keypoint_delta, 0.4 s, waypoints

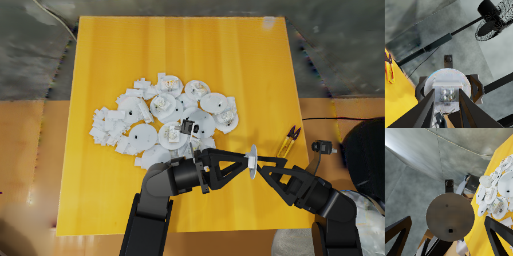R 162 608 153, -89 -18 42, 3 90 44, 99. L 126 608 163, 97 -15 21, -3 -88 -47, 31. Camera 759, 4 93 35, 100 -4 0

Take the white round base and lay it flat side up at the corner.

R488500504499502502501502501 L501499499500517509499485492
